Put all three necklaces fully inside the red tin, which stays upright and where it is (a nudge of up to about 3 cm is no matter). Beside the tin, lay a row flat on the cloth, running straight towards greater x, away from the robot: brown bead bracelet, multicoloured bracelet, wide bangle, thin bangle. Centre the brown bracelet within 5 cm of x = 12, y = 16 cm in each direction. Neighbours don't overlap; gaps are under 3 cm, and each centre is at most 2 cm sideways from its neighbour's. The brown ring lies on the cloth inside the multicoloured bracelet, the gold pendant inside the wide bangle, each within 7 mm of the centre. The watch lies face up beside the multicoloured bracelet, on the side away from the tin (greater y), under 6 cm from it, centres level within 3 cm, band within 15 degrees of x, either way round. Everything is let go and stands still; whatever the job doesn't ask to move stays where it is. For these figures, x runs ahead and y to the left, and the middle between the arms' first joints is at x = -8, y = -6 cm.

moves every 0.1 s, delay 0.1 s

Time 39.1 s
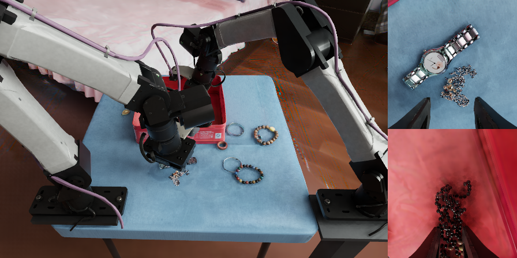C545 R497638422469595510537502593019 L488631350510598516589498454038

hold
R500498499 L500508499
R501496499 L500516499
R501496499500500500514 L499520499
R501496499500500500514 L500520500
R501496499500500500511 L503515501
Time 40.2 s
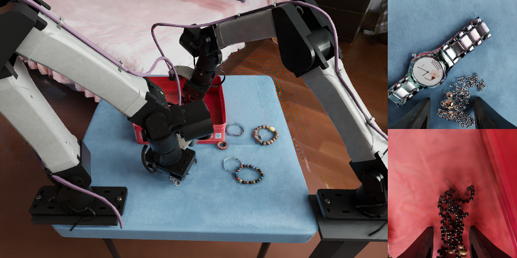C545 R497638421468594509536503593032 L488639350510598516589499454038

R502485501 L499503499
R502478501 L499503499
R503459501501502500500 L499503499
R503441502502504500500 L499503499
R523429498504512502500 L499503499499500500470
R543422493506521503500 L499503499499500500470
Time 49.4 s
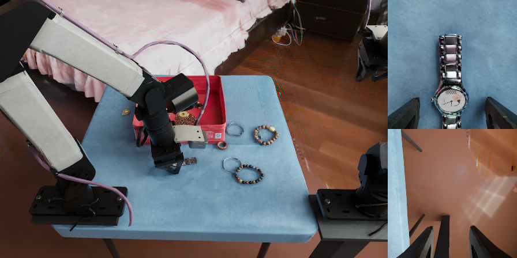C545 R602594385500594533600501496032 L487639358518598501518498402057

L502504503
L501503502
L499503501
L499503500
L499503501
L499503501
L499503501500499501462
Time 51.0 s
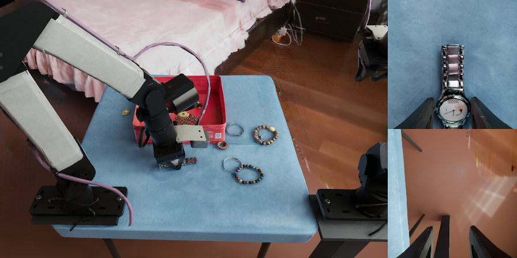C545 R602594385500594533600501496032 L487639358519598501518498402032

L501468503
L503463504
L502452504
L500443503
L493427505501486500490
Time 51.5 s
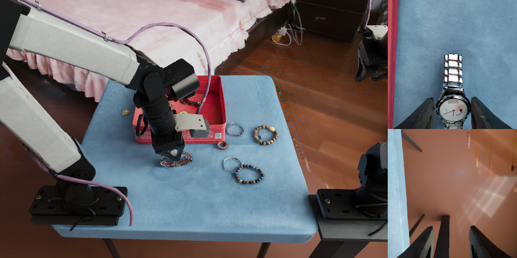C545 R602594385500594533600501496032 L488626359519598502518498402032

L486417506500473501490
L462427516499461502490
L439442527498453504490
L419469534496450506490
L415484535496452505490
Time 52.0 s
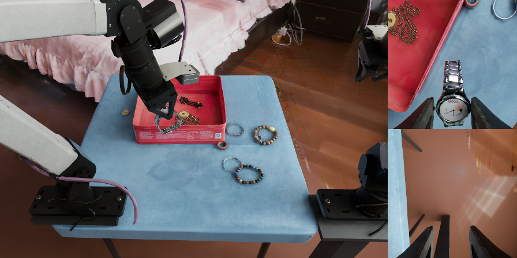C545 R602594385500594533600501496032 L472601371517598511565497424032

L418491537498454503490
L422492540500456502490
L427500541502458502490
L431509543502459502490
L448530536504466502490
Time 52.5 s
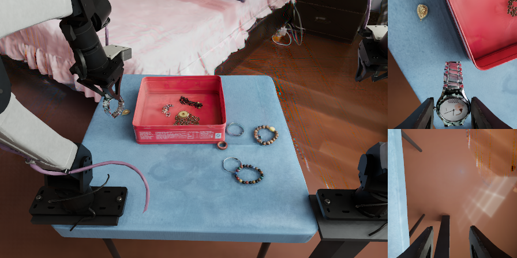C545 R602594385500594533600501496032 L443603384508599513596496472032

L463548530505471502490
L481552519505481502490
L490545516506488502490
L493529519509493502490
L493520519509495502490
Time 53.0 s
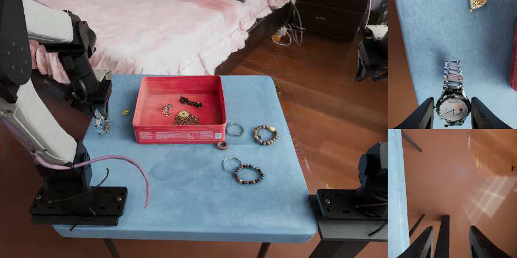C545 R602594385500594533600501496032 L435625388504599511600496494032

L494516517508496502490
L494516514506497502490
L494516510505497502490
L494515509504497502490
L494512509504497502490
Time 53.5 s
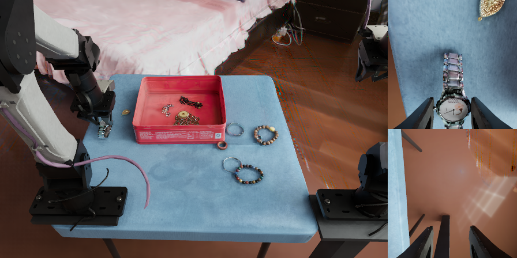C545 R602594385500594533600501496032 L435633390504599515600497495032

L495511509504497502490
L495510508504497502490
L495509507504497502490
L495504507503497502490
L495500507503497502490
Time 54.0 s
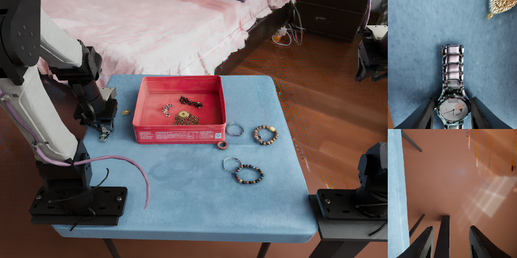C545 R602594385500594533600501496032 L435639390504599516600497495032

L495497507503497502490
L495497506502498502490
L495497504502498502490
L495497504502498502490
L495497503501498502490
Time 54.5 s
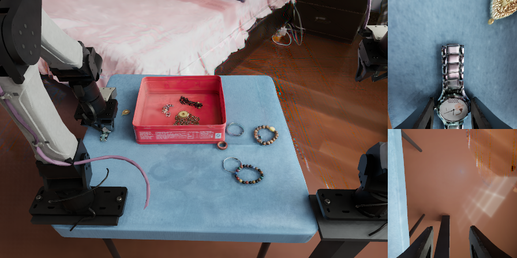C545 R602594385500594533600501496032 L435639391504598517600497496032

L496497503
L497497502
L499497502
L499497503
L500497503
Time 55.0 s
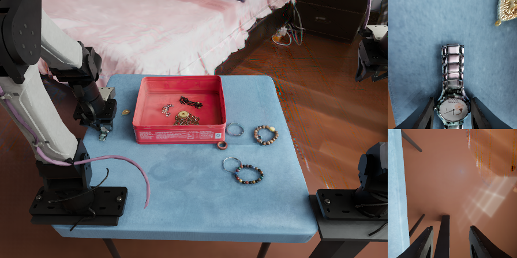C545 R602594385500594533600501496032 L434639391502598517600498497032

L500497503
L500498502
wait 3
L502500500
L503500500
L503500500
L503500500
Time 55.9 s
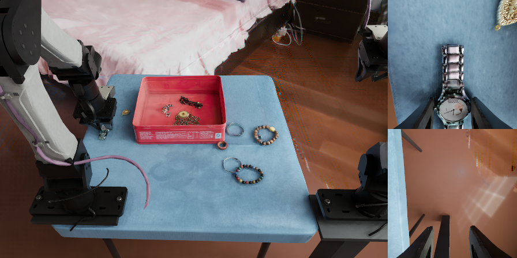C545 R602594385500594533600501496032 L434638392502598518600498498032

L502500500501500500514
L502500500501500500513
L502500500500500500510
L502500499
L502501499
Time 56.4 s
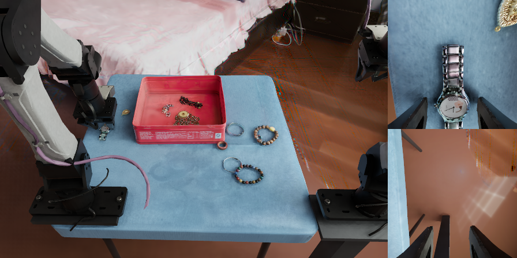C545 R602594385500594533600501496032 L434638392502598518600498498044

hold
L501498499
L500495499
L500488499
L500481500
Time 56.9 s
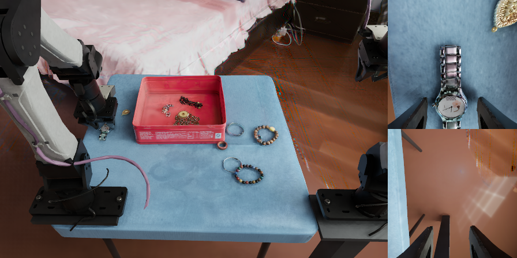C545 R602594385500594533600501496032 L434636392502598519600498498044

L500470500
L500463498
L501458495498502500500
L501457492496504500500
L512463487492517500500
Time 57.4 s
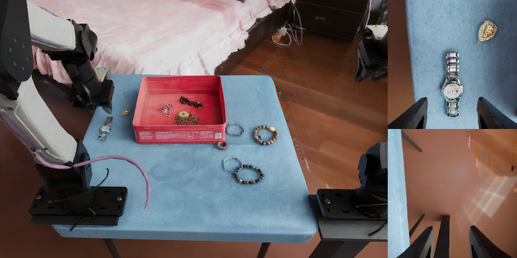C545 R602594385500594533600501496032 L434619395502597523600499497044

L522469483490529501500
L535483479488539502500
L542494476488543502500
L545501477488544503506
L545504479489544503506
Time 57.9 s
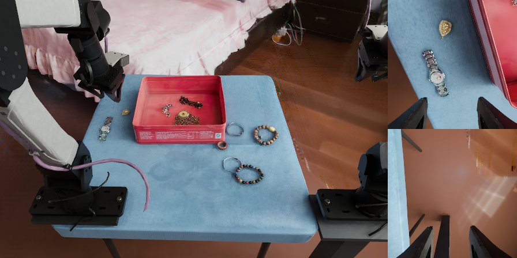C545 R602594385500594533600501496032 L449612390505599512587501451047

L544503483490543504505
L543502484492543504500
L543501485493542505500
L541502485493542506500
L540502486494542507500
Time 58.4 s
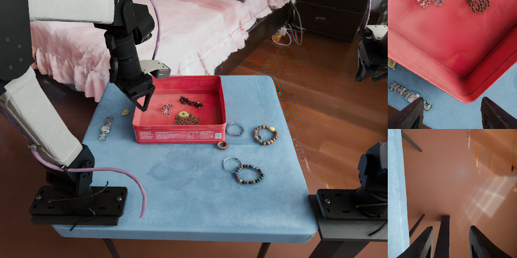C545 R602594385500594533600501496032 L469612385503600503548501412050

L539503487494542508500
L538503486495542508505
L538503486496543509500
L537503486497543509500
L537503487498543510500
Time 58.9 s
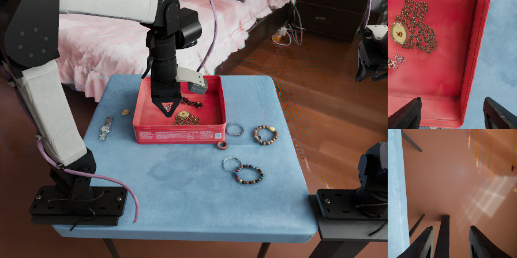C545 R602594385500594533600501496032 L487612381496600502500501400055

L536503488499543510500
L536503489499543510500
L535504489500543510500
L535504489501543510500
L535506489502543510500
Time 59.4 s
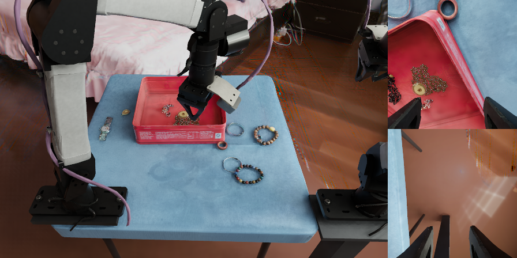C545 R602594385500594533600501496032 L505612377491599509448503415055

L535507489502544510500
L527520492502539510500
L520532494502534509500
L508544498501522507500
L502552500500513506500
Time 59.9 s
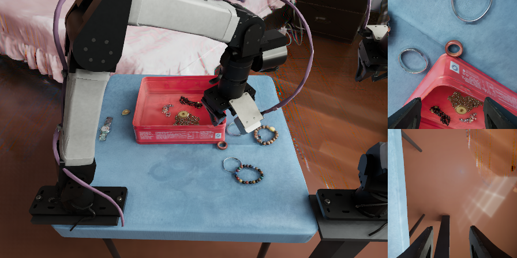C545 R602594385500594533600501496032 L518619373490598519415502447055

L498547500499507505500
L499539501499504503500
L500525500499503501500
L498516499499502502500
L497513498498502503500
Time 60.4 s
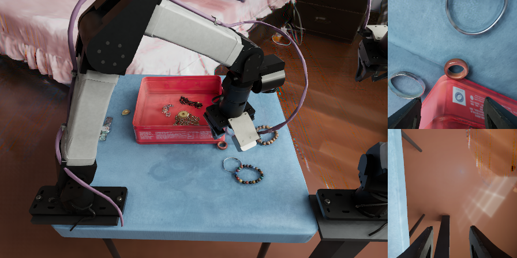C545 R602594385500594533600501496032 L519628374491597520414503450055

L494512497498502504500
L493512497497502504500
L493512496497502504500
L493511496497502504500
L494508497498501503500
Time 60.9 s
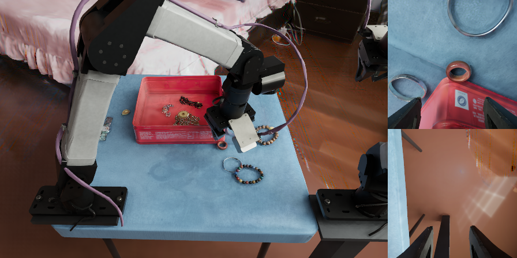C545 R602594385500594533600501496032 L518630374489597520413500451055

L497503499
hold
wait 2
L501508498
L502516497
L501521498
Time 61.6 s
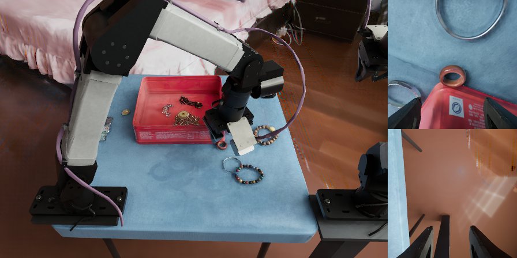C545 R602594385500594533600501496032 L517633373487597519412498452055

L502521499
L504515500
L506511500
L505508500
L504508499
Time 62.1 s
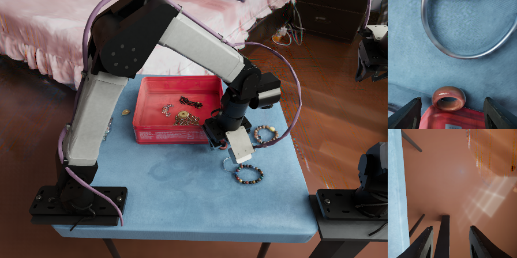C545 R602594385500594533600501496032 L517639373487597519412498452055

L503505499
L503503499
L503503499
L503503499
L503503499
L503503499
L502503499500500499463
L501503499500499500463
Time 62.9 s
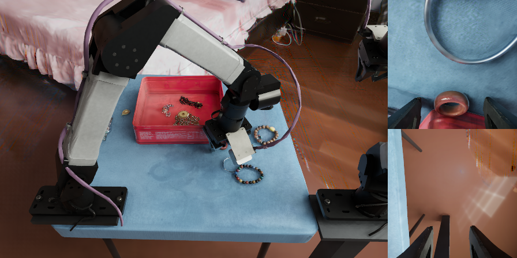C545 R602594385500594533600501496032 L518639373488597519412499452038

L501503499500499500480
L499503498499499500490
L499503498499499500490
L499503498499499500490
L500496498
L500490496
L500483492
L501476488
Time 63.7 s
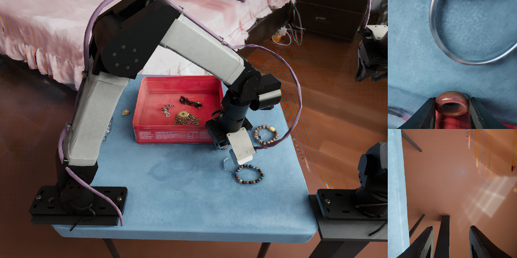C545 R602594385500594533600501496032 L518639373488597520413499451029

L502468481
L505459478
L491455484501482498490
L475454491502465497490
L456463496502449498490
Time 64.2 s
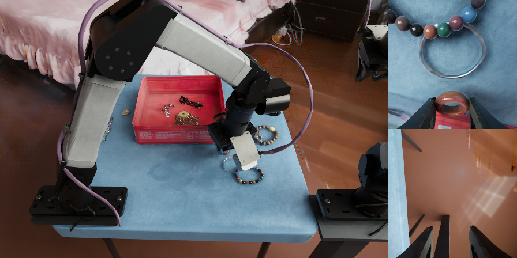C545 R602594385500594533600501496032 L516631365484597516421498438029

L442473498502440499490
L434482496501435501490
L436485494501433500490
L440485494502433499490
L442485494503433498490
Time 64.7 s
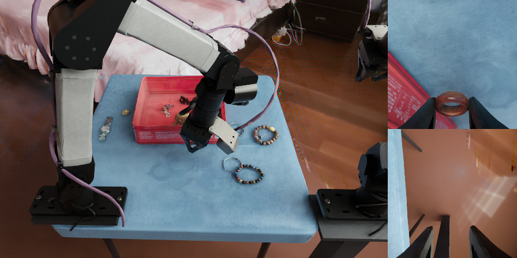C545 R602594385500594533600501496032 L494629364476597501480497402029

L444486494503433499490
L444487493503434499490
L445488493502434500490
L445489493502435500490
L446490493502436500490
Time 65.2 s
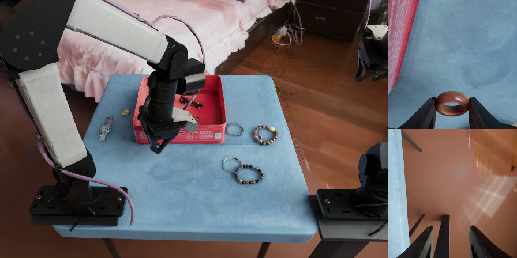C545 R602594385500594533600501496032 L470628363483597484561498421029

L445490492501437500490
L445491494501437501490
L445491496501438501490
L453492509500440501490
L459493521500441501490
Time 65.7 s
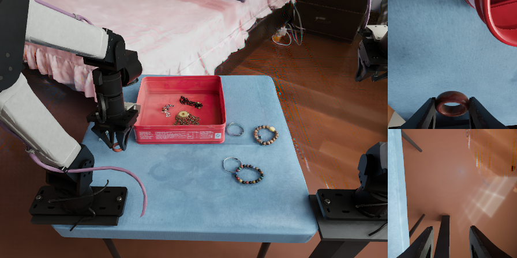C545 R602594385500594533600501496032 L445627364503597477600498504029

L480493537500442501490
L497492551502442501490
L512491561504440502490
L516492563504436502490
L515497555503438501490
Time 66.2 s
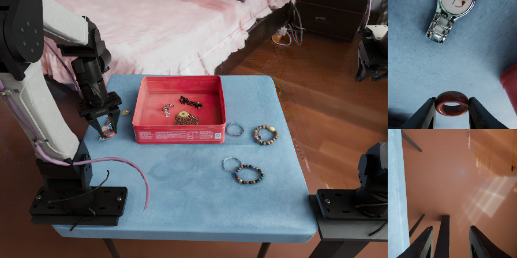C545 R602594385500594533600501496032 L444628382517597483572500570029

L513502547503442501490
L508506530502459501490
L504507520503475501490
L501502513503487501490
L499498508503494501490
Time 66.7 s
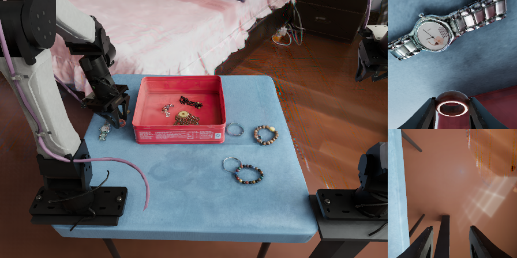C545 R602594385500594533600501496032 L447632391522597491538500592029

L499496503502497501490
L498495501
L498495500
L498495500
L498495500
